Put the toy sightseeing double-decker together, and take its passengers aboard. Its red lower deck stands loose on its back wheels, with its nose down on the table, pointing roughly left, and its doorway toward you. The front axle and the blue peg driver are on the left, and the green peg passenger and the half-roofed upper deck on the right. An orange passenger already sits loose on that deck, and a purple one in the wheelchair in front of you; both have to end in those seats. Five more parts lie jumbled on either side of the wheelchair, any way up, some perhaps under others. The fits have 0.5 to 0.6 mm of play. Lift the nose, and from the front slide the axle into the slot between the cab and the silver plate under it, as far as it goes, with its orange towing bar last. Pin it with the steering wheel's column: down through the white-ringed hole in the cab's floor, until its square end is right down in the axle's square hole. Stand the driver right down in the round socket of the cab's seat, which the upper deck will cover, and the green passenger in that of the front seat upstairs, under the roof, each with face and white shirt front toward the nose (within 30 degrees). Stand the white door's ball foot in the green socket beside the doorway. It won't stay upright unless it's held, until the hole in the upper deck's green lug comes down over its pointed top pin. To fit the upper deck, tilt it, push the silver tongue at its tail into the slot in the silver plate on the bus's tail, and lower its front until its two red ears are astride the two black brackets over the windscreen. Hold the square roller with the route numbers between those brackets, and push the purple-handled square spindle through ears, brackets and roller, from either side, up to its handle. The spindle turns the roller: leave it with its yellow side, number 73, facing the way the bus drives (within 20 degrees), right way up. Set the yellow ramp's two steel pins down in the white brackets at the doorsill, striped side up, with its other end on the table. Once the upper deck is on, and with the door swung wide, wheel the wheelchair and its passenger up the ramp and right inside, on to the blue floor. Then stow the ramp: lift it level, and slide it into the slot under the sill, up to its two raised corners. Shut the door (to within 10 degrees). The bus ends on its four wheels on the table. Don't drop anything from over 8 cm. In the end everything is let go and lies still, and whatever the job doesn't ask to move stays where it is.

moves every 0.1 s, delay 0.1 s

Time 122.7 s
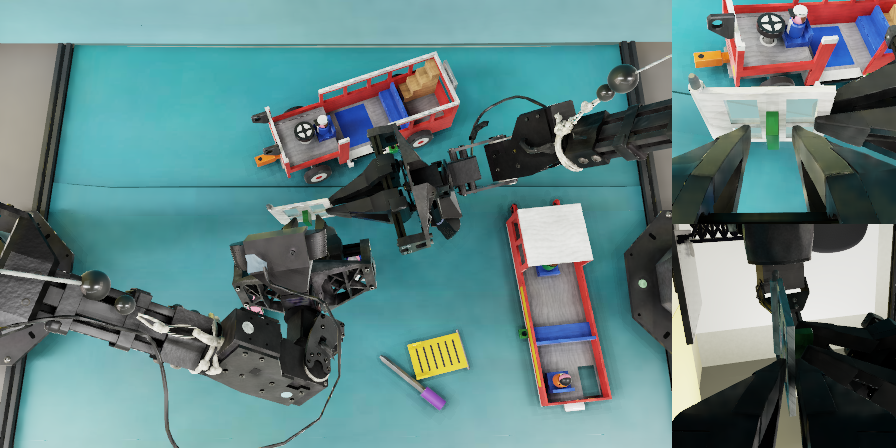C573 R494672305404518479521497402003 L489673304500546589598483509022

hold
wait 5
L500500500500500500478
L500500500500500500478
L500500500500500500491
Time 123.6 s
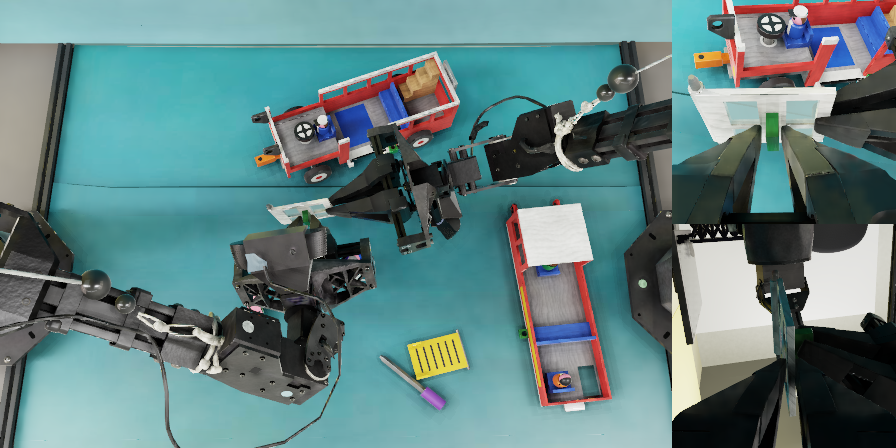C573 R494672305404518479521497402003 L489672304500546589598483509008

L500500500500500500495
L500500500500500500495
L500500500500500500495
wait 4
R500500500500500500514
R500500500499500500514
R500500500500500500510
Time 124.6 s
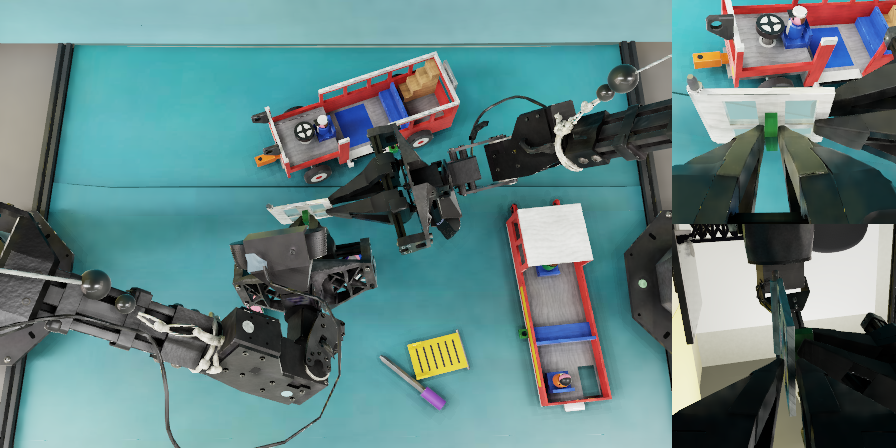C573 R494672305404517479521497402010 L489672304500546589598483509006

hold
hold
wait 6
R510494502
R520487503501499501500
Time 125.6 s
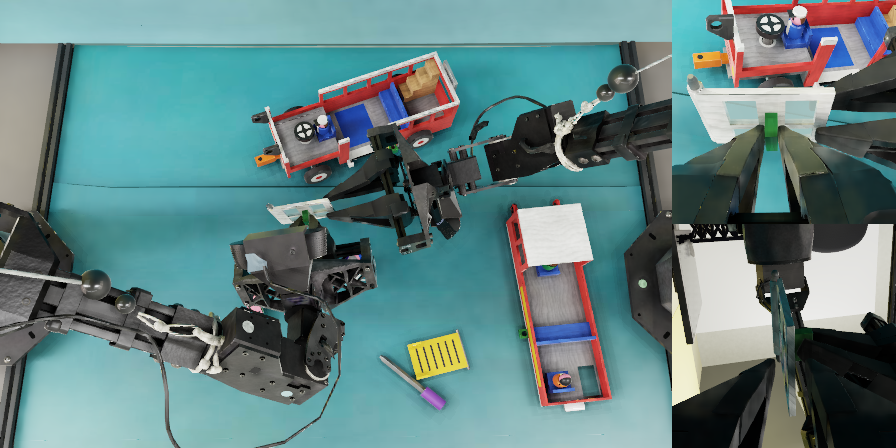C573 R494672305404518479521497402016 L489672304500546589598483509006

R526475504
R527466503
R524470499504499499507
R521478497508499496507
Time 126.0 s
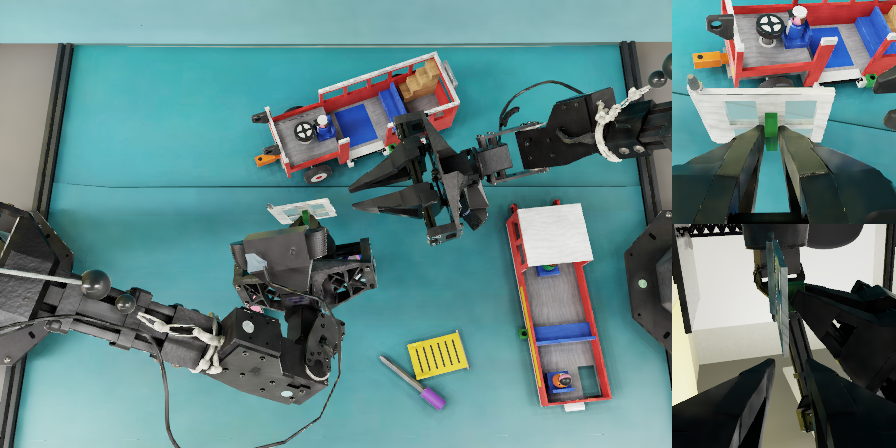C573 R503665306404518478522498402017 L489672304500546589598483509006

R522484496513498492500
R524485496517497490500
R526487496519496488500
R528489496519495488500
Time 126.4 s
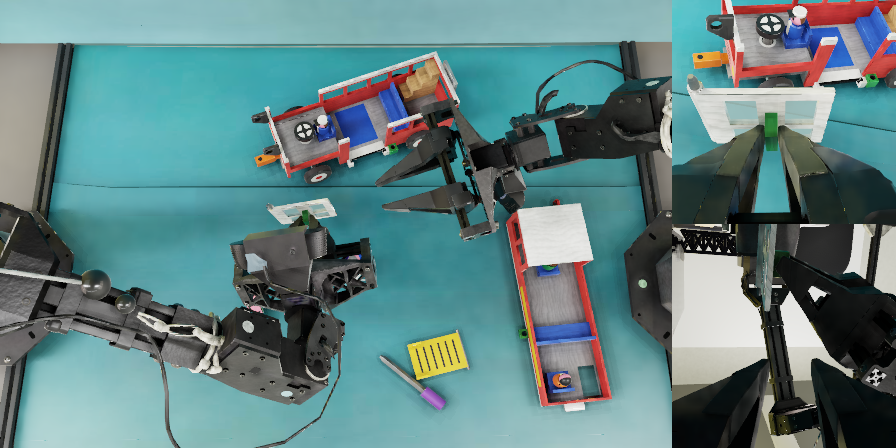C573 R511659304407531479526511404022 L489672304500546589598483509006

R530491494519494488500
R531493494520493488500
R531494492520492487500
R532495490520490487500
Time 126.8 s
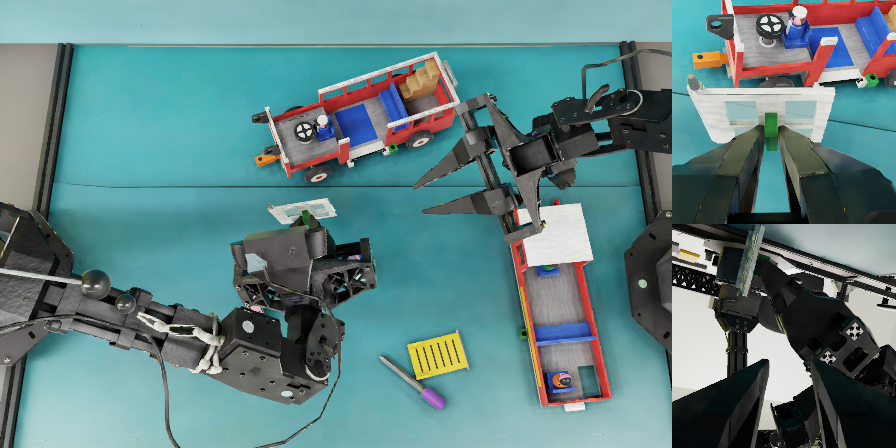C573 R521655301415548481536527410022 L489672304500546589598483509006

R531495490520489488500
R530494491519488489500
R531496492518488488500
R531497492518488488500
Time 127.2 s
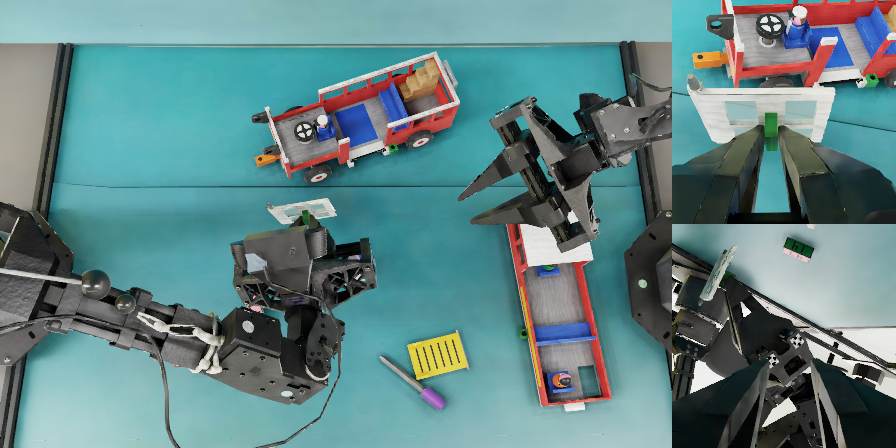C573 R534654297426565483551538423022 L489672304500546589598483509006

R531500492517487487500
R532502491516486487500
R532506491515486487500
R532509491514486486500
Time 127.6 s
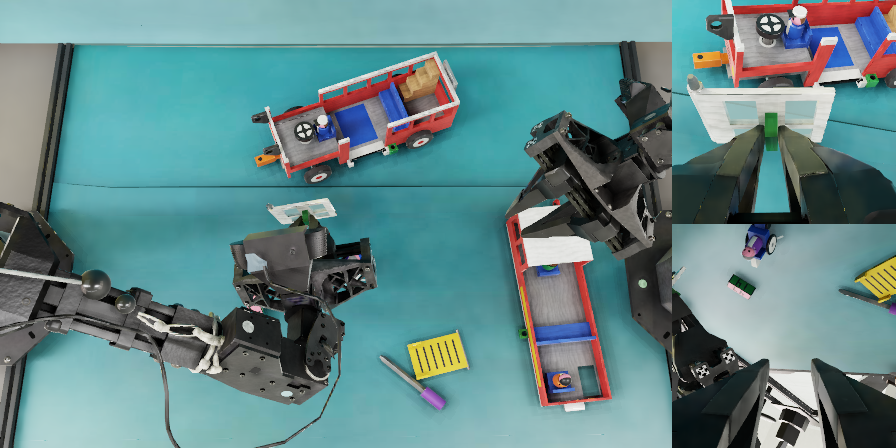C573 R547656294440579486568541440022 L489672304500546589598483509006

R532512491513485486500
R532515491512485485500
R530517491511485485500
R529518491511484485500
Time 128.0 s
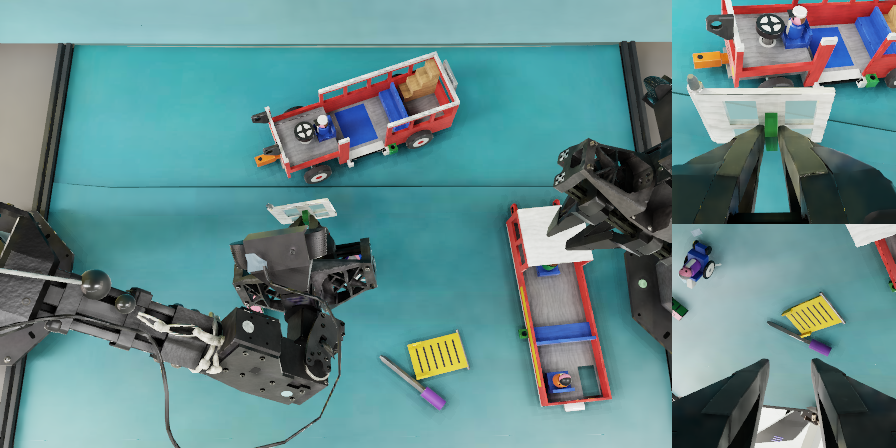C573 R559659290456589490584537460022 L489672304500546589598483509006

R527521492510483485500
R526522493510483485500
R524525493509483484500
R523527493508482484500
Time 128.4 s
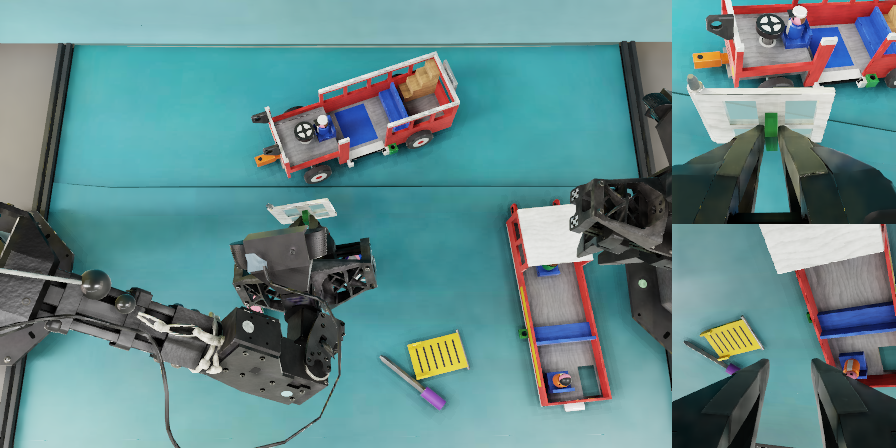C573 R569666287474596494595525481022 L489672304500546589598483509006

R520530495507482484500
R517531496506482484500
R513528497505485486500
R510525497504488489500
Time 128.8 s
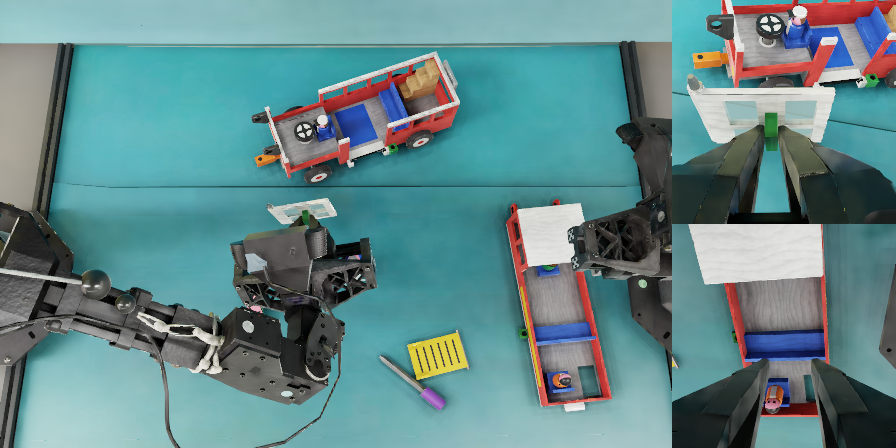C573 R577676285492600498600508502022 L489672304500546589598483509006

R507526498502493493500
R505527498501497496500
R504525499
R503522499
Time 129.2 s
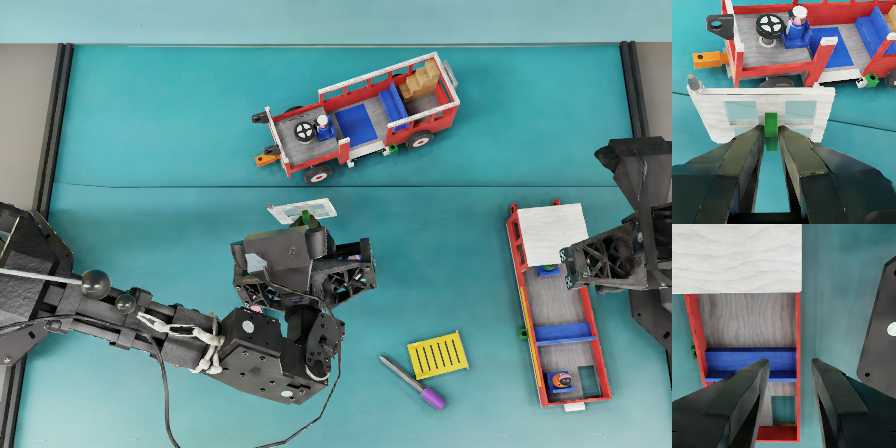C573 R580684284499600500600501509022 L489672304500546589598483509006

R502517499
R501514499
R501513499500500499500
R502512500
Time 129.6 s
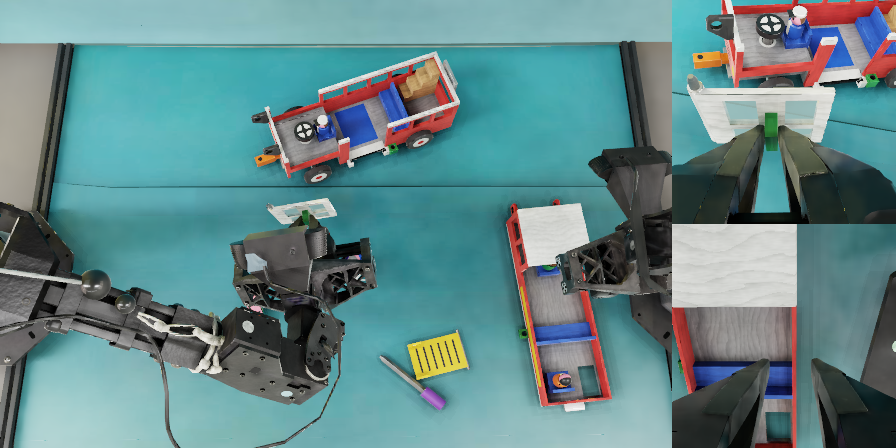C573 R580689284499600500600501509022 L489672304500546589598483509006

R501512500500501498500
R501511501
R501510501
R501508501
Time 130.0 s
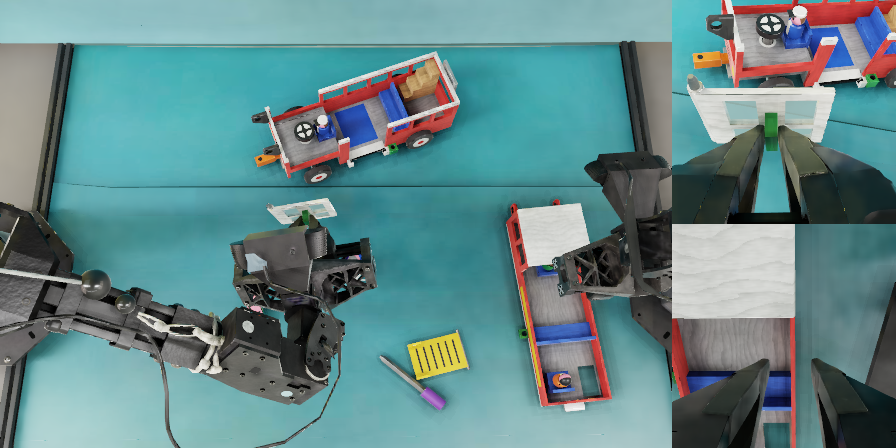C573 R581692284499600500600501509022 L489672304500546589598483509006

R501505501
R501504500
R501503500
R501503500
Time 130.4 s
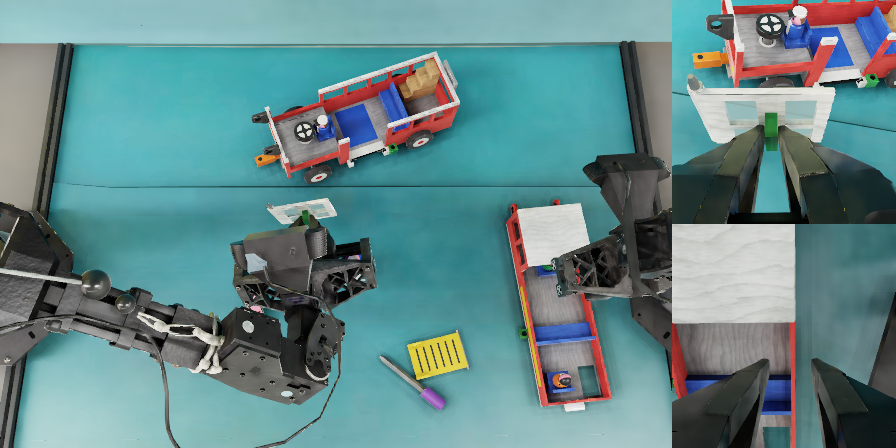C573 R580693284499600500600501509022 L489672304500546589598483509006

R501503500
R501502500
hold
hold
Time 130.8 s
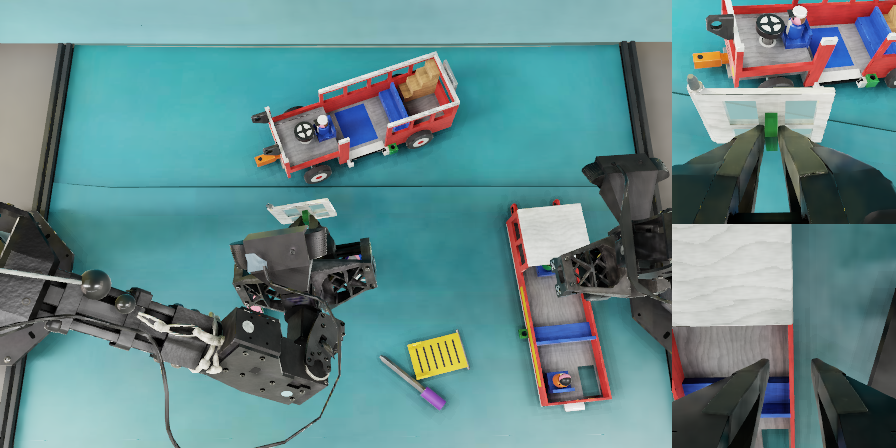C573 R581693284500600500600500509022 L489672304500546589598483509006

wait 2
R500507502500501501500
R500513503
R500512503
R501511502
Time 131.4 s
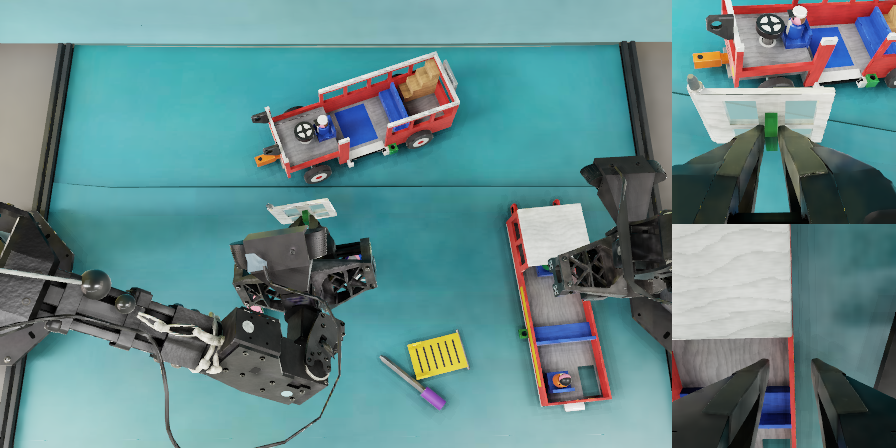C573 R581696284500600500600500507022 L489672304500546589598483509006

R501510501
R500510500
R500509500
R500506500
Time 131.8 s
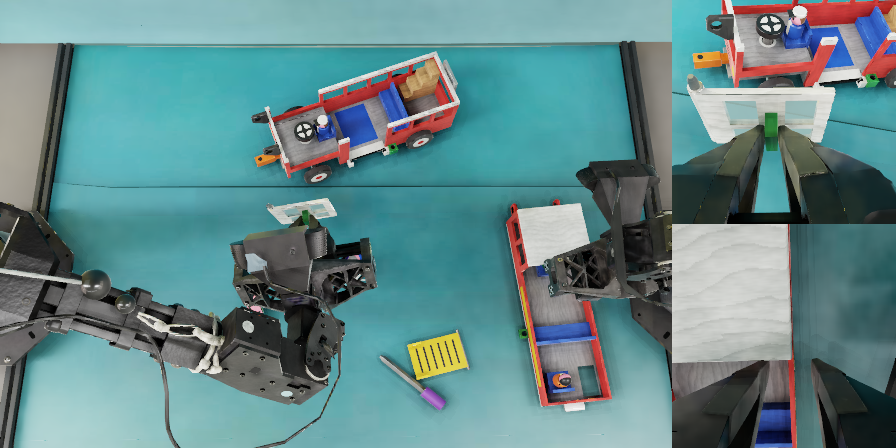C573 R581700285500600500600500507022 L489672304500546589598483509006

R500505499
R501507499
R501507499
R500504499
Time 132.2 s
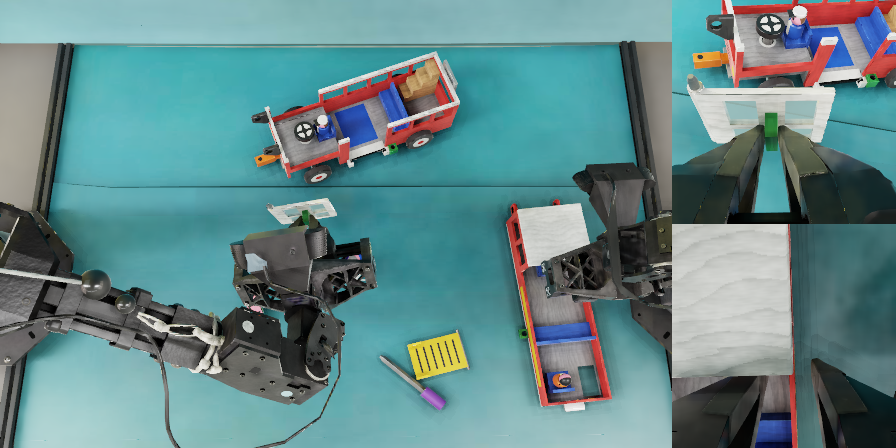C573 R581702285500600500600500507022 L489672304500546589598483509006

R501501498
hold
hold
R501500499500499500478
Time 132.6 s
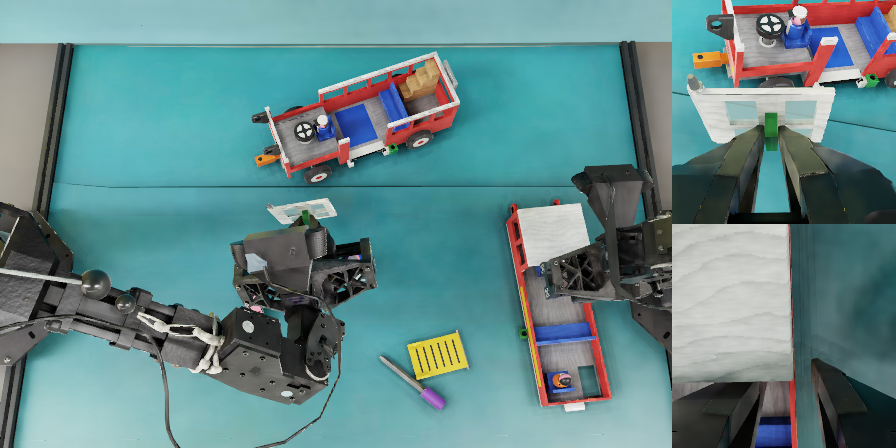C573 R581703285500600500600500507022 L489672304500546589598483509006

R500500500500499500478
R500500500500499500491
hold
hold
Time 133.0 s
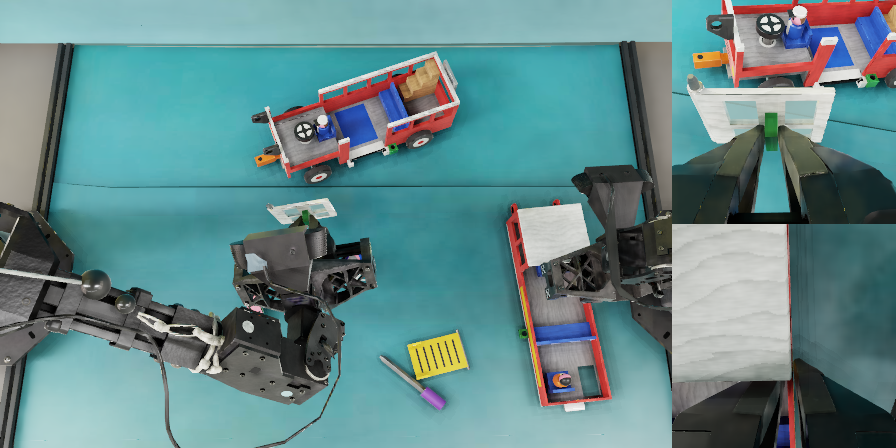C573 R581703284500600500600500508003 L489672304500546589598483509006

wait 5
R495486500500501501499
R491473501500501502499
R486464503
R483461506501500503499
R481467511501498502499
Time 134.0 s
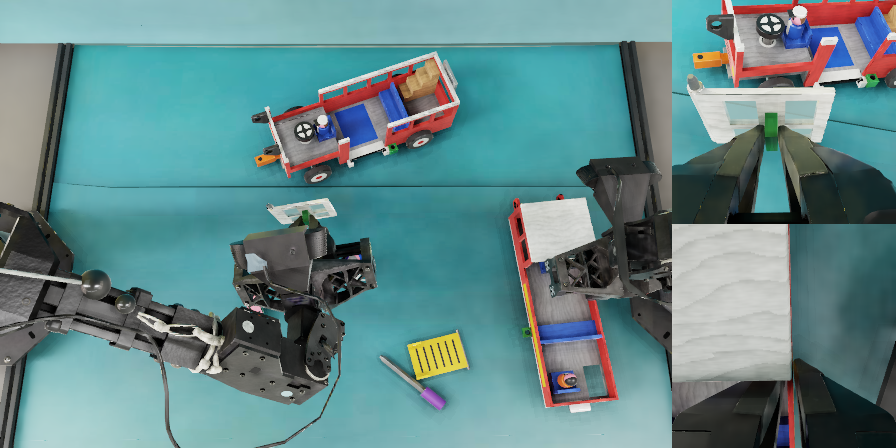C573 R580695284500600500600500508003 L489672304500546589598483509006

R478473515501496501499
R474478519502491501499
R471480521502485502499
R468481525502482502499
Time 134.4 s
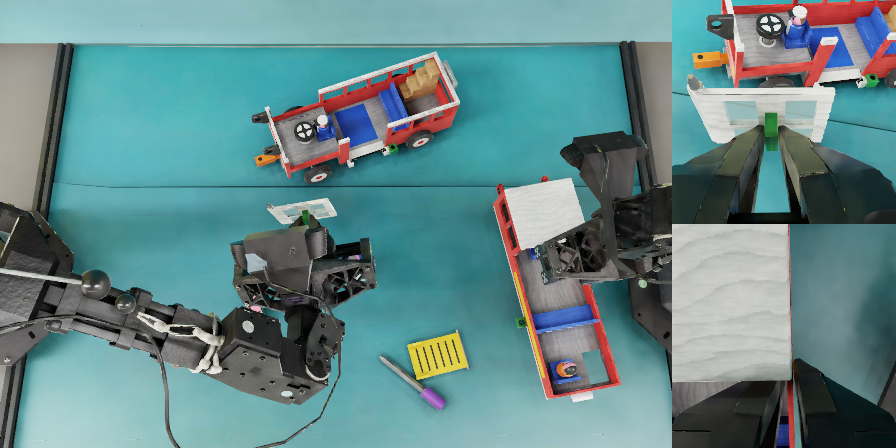C573 R574687289500600501598500519003 L489672304500546589598483509006

R466481528502482502499
R473485522502488502499
R472484522502489503499
R469484525502487503499
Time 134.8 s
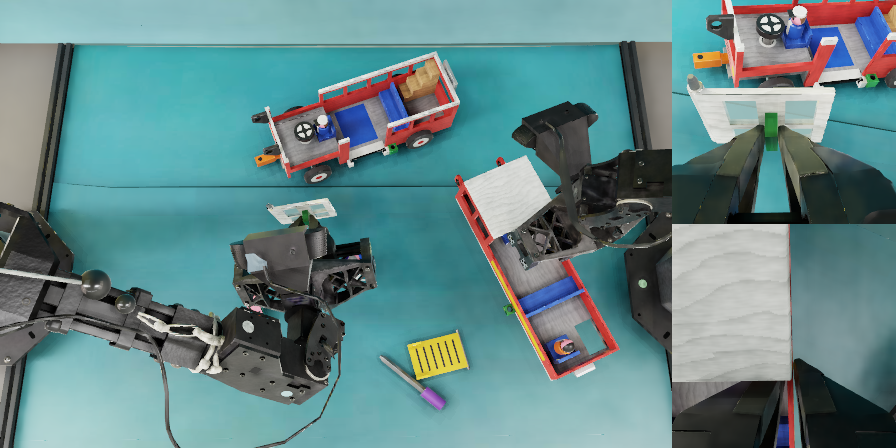C573 R565683296500600502591500541003 L489672304500546589598483509006

R470484525502488503499
R469485527502488503499
R466484528502487503499
R467484528502488503499
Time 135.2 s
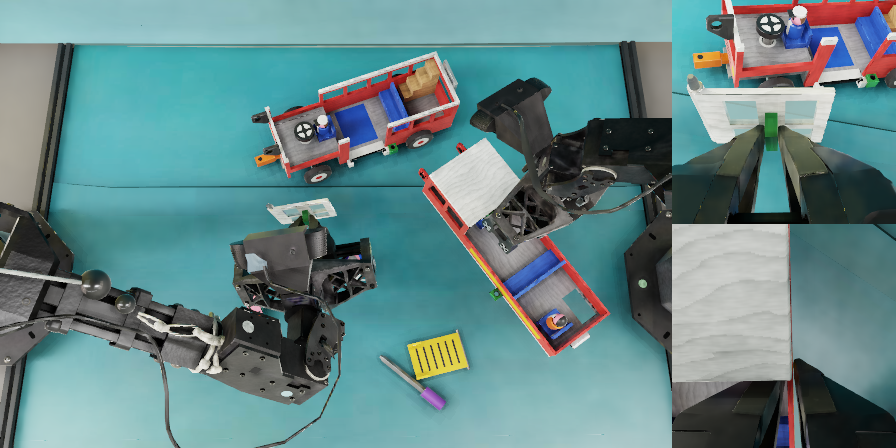C573 R556679303498600503582500557003 L489672304500546589598483509006

R466484529502488503499
R465484530502487504499
R465483530502487504499
R465483531502488504499
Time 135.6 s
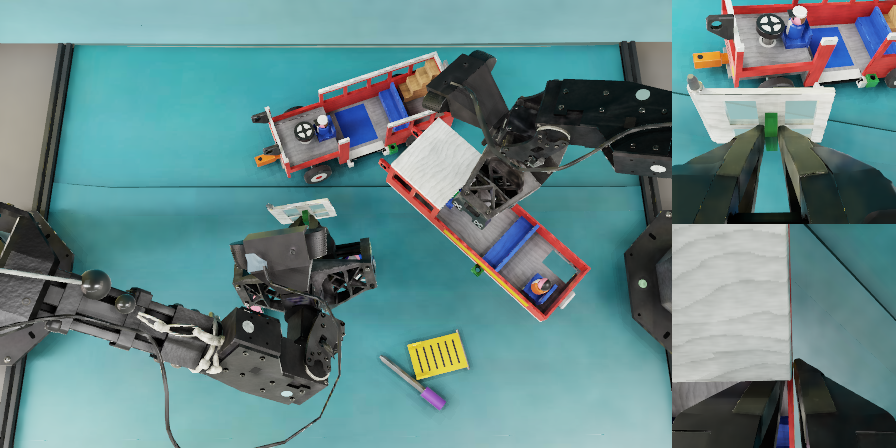C573 R546676312497600503569500572003 L489672304500546589598483509006

R464483531501487504499
R465484531501487504499
R465483531502487505499 L505499497500502501495
R464482532502487505499 L511497494499505501495
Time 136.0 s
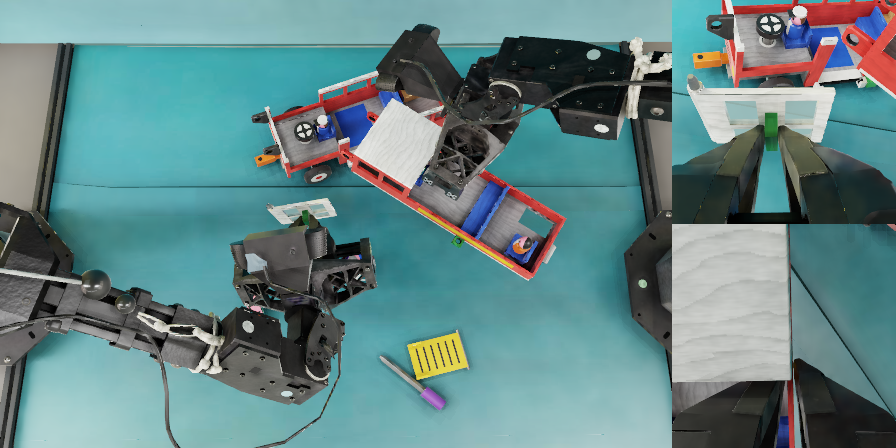C573 R536674321496600503554500584003 L489673304500546589598483509006

R466483531502488505499 L516496493499506501495
R466483531502488505499 L526499501500508502495
R466483531502487505499 L534504510500509503495
R468483530501487505499 L535506516500508502495
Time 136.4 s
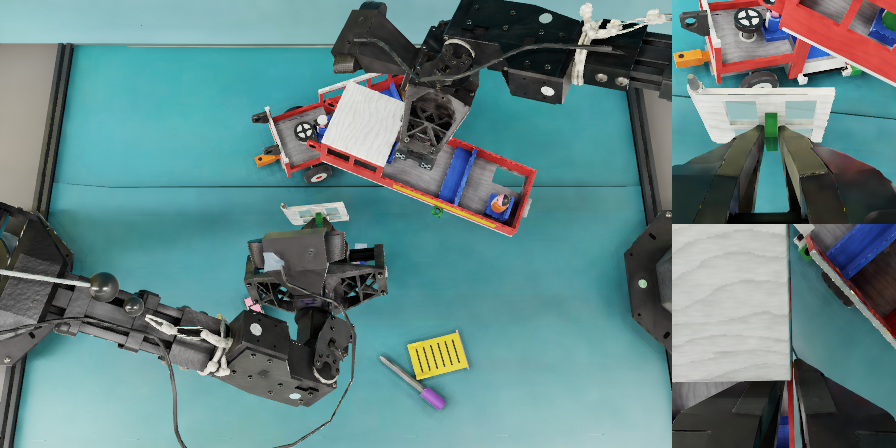C573 R525672330494600502537500593003 L495673304505547588599487502006

R470483528501488505499 L535507521500507501495
R472482527501489506499 L537507522501507501495
R472483526502488506499 L538508522501508502495
R479483520502492505499 L528504516500506500495
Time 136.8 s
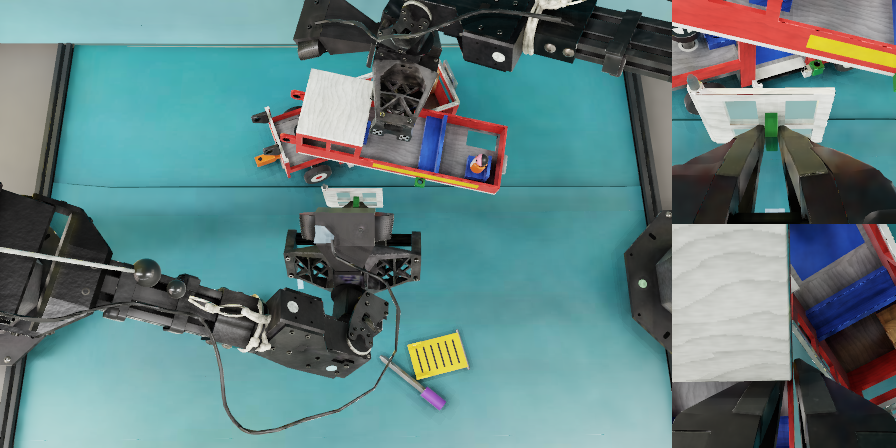C573 R516672338492600500519501598003 L506677311510547588599492493006

R481484520502492505499 L528504518500505500495
R479484521501490505499 L531506520501506500495
R477483523501488505499 L534508524501507501495
R482483519501492505499 L526503519501505500495
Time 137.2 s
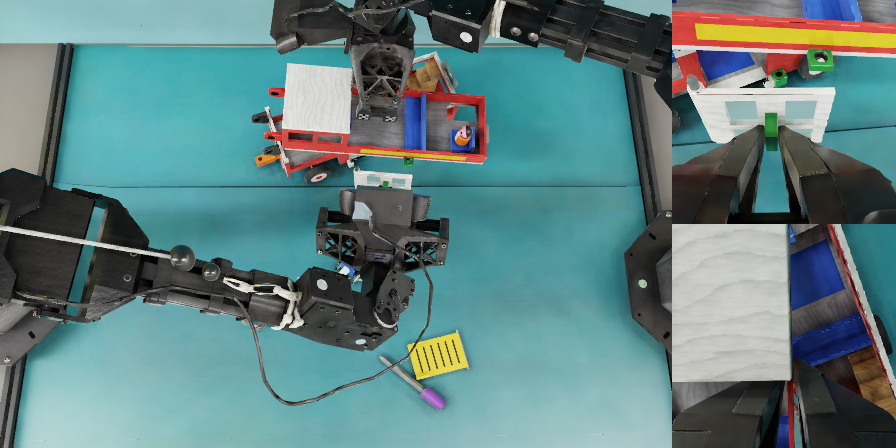C573 R509672344491600499504502600003 L516682317514547587599495486006

R483483519502491506499 L525502522501506500495
R482483519502489506499 L526504522501507501495
R482483520502489506499 L526504523501508500495
R487482515501494506499 L519499516501505499495
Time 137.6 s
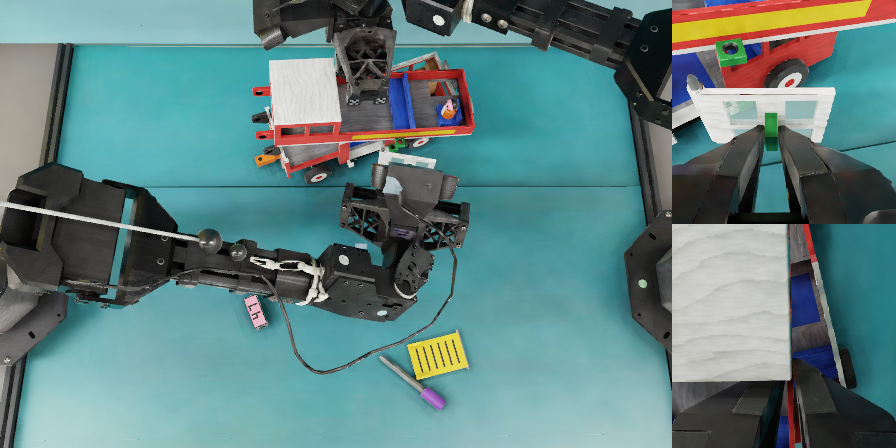C573 R504672349490599497489502599003 L523686325519547586598499479006

R489483513501495506498 L512499515501504499495
R490483512501494505499 L509500512501505500495
R490483512502494505499 L508500513501505500495
R492482510502496505499 L505500512501503500495
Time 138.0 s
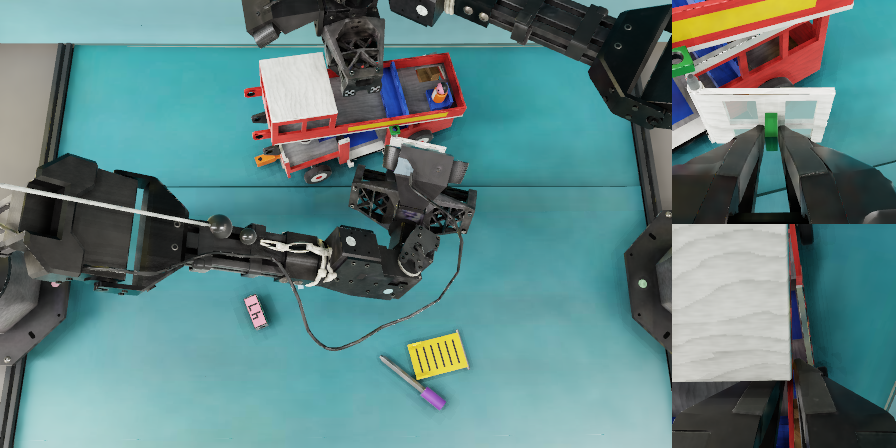C573 R501673351490599495479502598003 L527688330523547585597500474006

R493484509502499505499 L503499506
R493486509501501505499 L502497502
R494488509501501504499 L502496499
R494487510501501504499 L502496499
